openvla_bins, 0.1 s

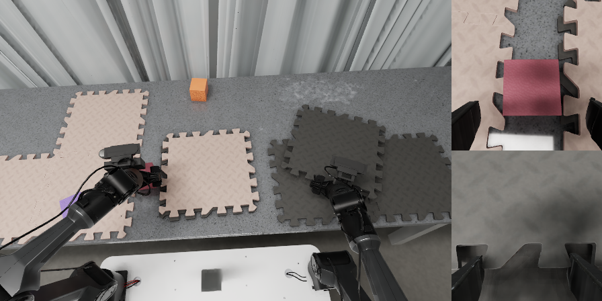R 322 107 819, 22 -4 97, 94 28 -20, 72. L -250 74 784, -5 -3 100, 99 -13 5, 95. Camera 795, -2 -52 -85

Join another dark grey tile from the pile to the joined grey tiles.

128 128 128 128 128 128 156 128 128 128 128 128 128 247
